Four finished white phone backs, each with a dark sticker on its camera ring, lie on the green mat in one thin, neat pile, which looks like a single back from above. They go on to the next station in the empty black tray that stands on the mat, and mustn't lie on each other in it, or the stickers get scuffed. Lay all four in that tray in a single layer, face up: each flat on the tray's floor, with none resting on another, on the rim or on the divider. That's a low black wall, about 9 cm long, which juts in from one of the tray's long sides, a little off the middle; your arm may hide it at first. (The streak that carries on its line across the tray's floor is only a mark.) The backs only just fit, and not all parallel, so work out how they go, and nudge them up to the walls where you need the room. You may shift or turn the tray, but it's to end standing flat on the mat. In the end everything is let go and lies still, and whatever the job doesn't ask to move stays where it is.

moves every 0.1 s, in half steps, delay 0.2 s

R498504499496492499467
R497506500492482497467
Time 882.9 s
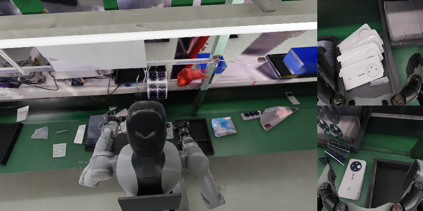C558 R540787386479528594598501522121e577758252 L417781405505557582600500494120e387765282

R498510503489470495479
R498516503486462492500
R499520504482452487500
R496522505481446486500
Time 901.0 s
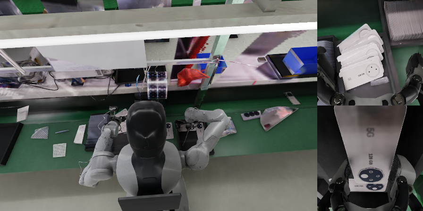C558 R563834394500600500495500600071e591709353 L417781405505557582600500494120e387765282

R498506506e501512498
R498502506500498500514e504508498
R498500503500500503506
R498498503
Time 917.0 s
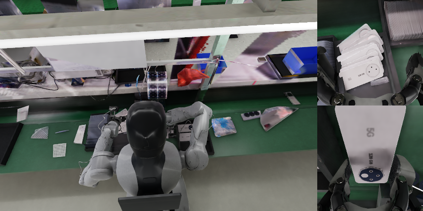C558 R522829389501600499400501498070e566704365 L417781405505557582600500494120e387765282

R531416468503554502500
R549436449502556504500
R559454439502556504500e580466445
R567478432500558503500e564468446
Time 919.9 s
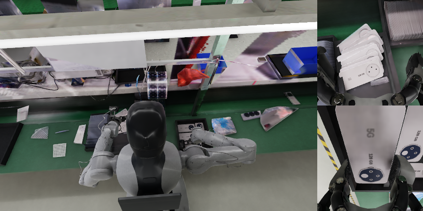C558 R568820347500600500495500600070e618713306 L417781405505557582600500494120e387765282

R498524499
R494542498
R496554502
R496554502
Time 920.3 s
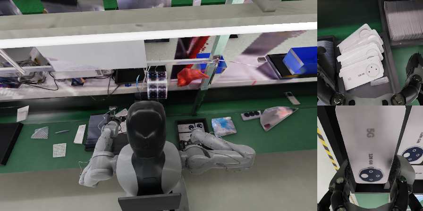C558 R568823347501600500494500600070e617723299 L417781405505557582600500494120e387765282

R497548500
R497534500
R498522499e497508508
R499512502e504494515
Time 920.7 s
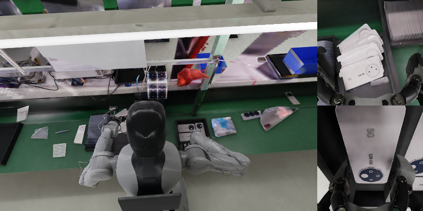C558 R568833347500600500494500600070e614735293 L417781405505557582600500494120e387765282

R503508502
R502504501500500500514
R500502500500500500506
R500500500
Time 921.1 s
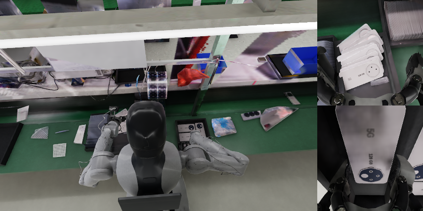C558 R568836347500600500495500600071e614736294 L417781405505557582600500494120e387765282

hold
hold
hold
hold
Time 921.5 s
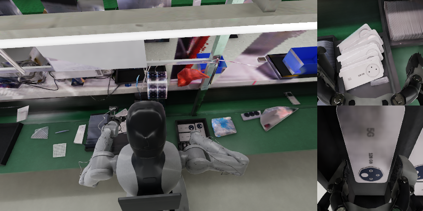C558 R568836347500600500494500600076e614736295 L417781405505557582600500494120e387765282

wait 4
R500492500
R500484500
R502468501
R502456501
R502440501
R502430501
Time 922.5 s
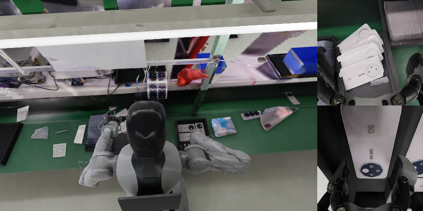C558 R567831347499600500495500600076e615731297 L417781405505557582600500494120e387765282

R503432502501498498512
R506438505500496497512
R511438515500496497508
R513434527
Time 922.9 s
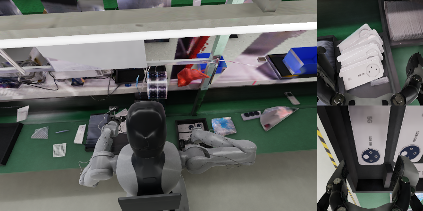C558 R567818347499600500496500600083e618711306 L417781405505557582600500494120e387765282

R514446532e482424521
R512460531e485450514
R508476523
R507484518
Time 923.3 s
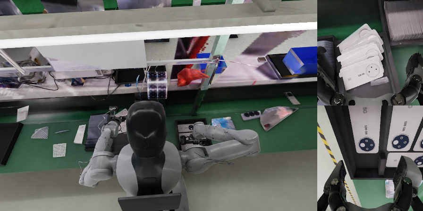C558 R569807351499600499495500600087e615693312 L417781405505557582600500494120e387765282

R503492510
R502498504
hold
hold
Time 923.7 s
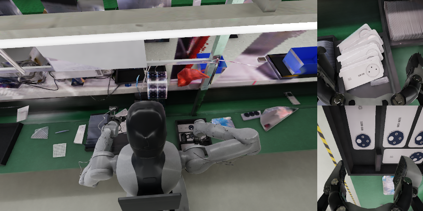C558 R570804354500600500495500600087e614690313 L417781405505557582600500494120e387765282

hold
hold
hold
hold
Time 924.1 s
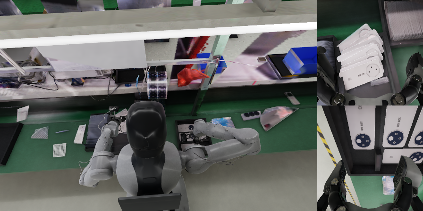C558 R570804354500600500495500600087e614690313 L417781405505557582600500494120e387765282

hold
hold
hold
hold
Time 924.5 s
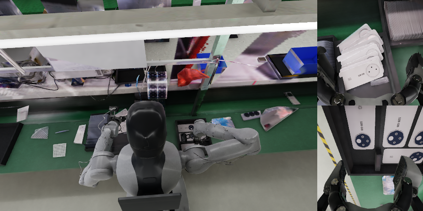C558 R570804354500600500495500600087e614690313 L417781405505557582600500494120e387765282

hold
hold
hold
hold
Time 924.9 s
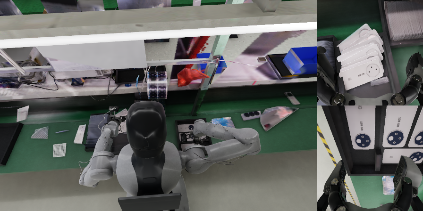C558 R570804354500600500495500600087e614690313 L417781405505557582600500494120e387765282

done
